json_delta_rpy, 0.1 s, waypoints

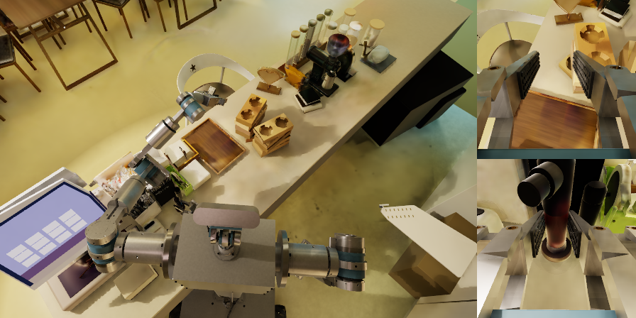R 295 270 83, 42 79 -45, 88 -47 -1, 26. L 766 100 330, 64 -31 -70, -43 -90 0, 41. Camera -162 -34 1406, 48 2 -87, 7 -100 2

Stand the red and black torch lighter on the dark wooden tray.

{"right": {"position": {"x": -1.5, "y": -2.5, "z": 2.1}, "rotation": {"roll": -0.1, "pitch": 0.1, "yaw": -0.1}, "grip": 0.22}, "left": {"position": {"x": -0.8, "y": -0.7, "z": 0.9}, "rotation": {"roll": -0.1, "pitch": 0.0, "yaw": 0.0}, "grip": 0.45}}
